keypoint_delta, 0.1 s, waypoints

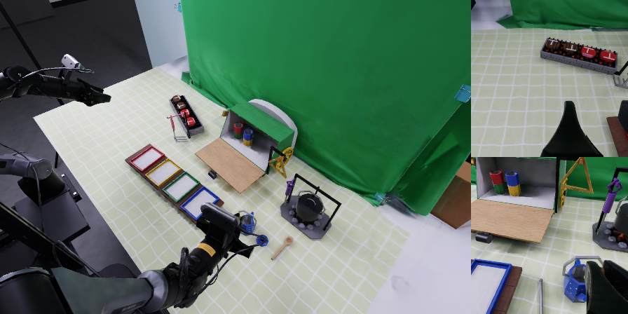R 11 575 295, 49 39 78, 85 -1 -53, 8. L -430 478 688, 58 58 57, 70 0 -71, 45. Camera 698, 0 75 66, 100 0 0

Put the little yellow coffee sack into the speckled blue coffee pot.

R501517494503499497489499507 L501500499494500506500499499
